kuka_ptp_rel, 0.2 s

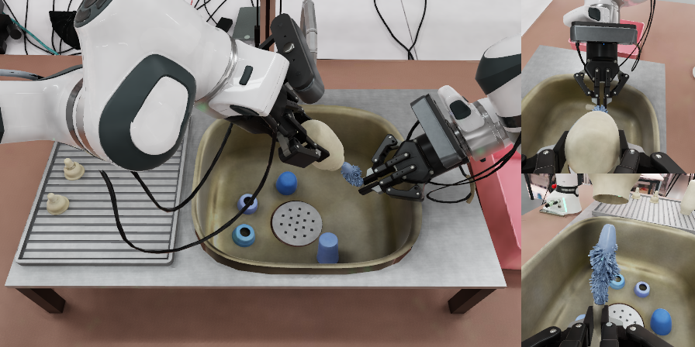R joints 31 5 -11 -134 72 118 -138, 419 -173 217, -17 81 -56, 95 28 11, 12. L joints -18 5 -38 -115 -28 154 45, 396 -66 376, 14 -64 -75, -98 -22 0, 54. Camera -1 7 873, 56 1 -83, 2 -100 0

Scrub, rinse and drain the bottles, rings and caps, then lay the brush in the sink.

R: PTP_REL {A1 -0.09, A2 -8.43, A3 0.61, A4 -2.26, A5 -9.41, A6 3.41, A7 14.49}
R: GRIP(0.0)
L: PTP_REL {A1 -0.88, A2 1.84, A3 0.05, A4 0.50, A5 2.71, A6 0.90, A7 -2.78}
L: GRIP(15.3)
